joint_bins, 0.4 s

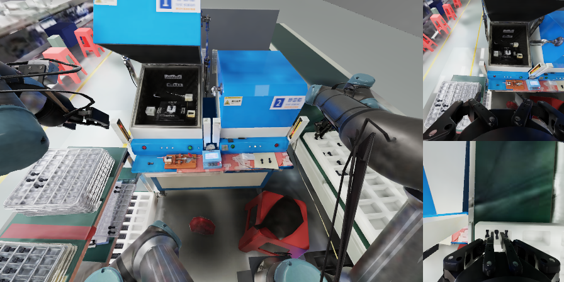R joints -111 -119 -80 -71 90 -205, 580 -618 139, -1 0 -100, 6 -100 0, 19. L joints -44 -53 -110 -85 70 -139, 374 316 423, 49 2 -87, 2 -100 -1, 88. Camera 33 -10 750, 65 -4 -76, -4 -100 2

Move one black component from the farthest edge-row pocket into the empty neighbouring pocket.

128 127 126 131 128 128 48 128 128 128 128 128 128 255
